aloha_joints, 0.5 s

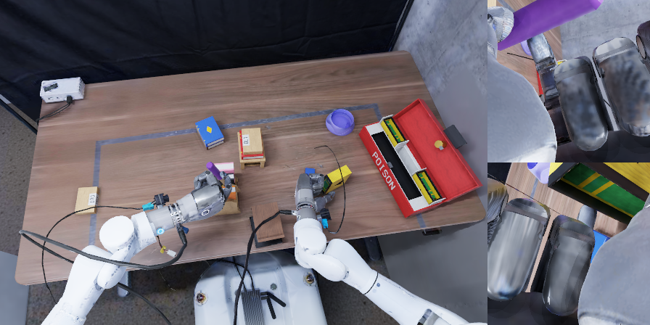R joints -63 -32 -36 -120 -139 17 63, 462 -254 58, 32 -90 -29, -94 -33 -1, 52, tips -58 -134 241, -54 -196 241, -25 -147 137, -3 -149 134, 15 -155 126. L joints 66 62 9 -125 119 -11 36, 480 87 230, 94 -25 -25, -14 -92 38, 13, tips -66 156 224, -70 181 226, -35 153 129, -16 156 127, 5 164 120. Camera 117 77 1038, 43 -8 -90, -18 -98 0
[1.145, 1.089, 0.159, -2.178, 2.078, -0.200, 0.634, 0.14, -0.066, 0.156, 0.224, -0.070, 0.181, 0.226, -0.035, 0.153, 0.129, -0.016, 0.156, 0.127, 0.005, 0.164, 0.120, -1.108, -0.553, -0.635, -2.101, -2.422, 0.301, 1.093, 0.55, -0.058, -0.134, 0.241, -0.054, -0.196, 0.241, -0.025, -0.147, 0.137, -0.003, -0.149, 0.134, 0.015, -0.155, 0.126]

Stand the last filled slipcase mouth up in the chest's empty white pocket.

[1.145, 1.089, 0.159, -2.178, 2.078, -0.200, 0.634, 0.00, -0.067, 0.156, 0.224, -0.070, 0.181, 0.226, -0.035, 0.153, 0.129, -0.016, 0.156, 0.127, 0.005, 0.164, 0.120, -1.128, -0.529, -0.618, -2.074, -2.478, 0.304, 1.062, 0.58, -0.058, -0.134, 0.241, -0.054, -0.196, 0.241, -0.025, -0.147, 0.137, -0.003, -0.149, 0.134, 0.015, -0.155, 0.126]
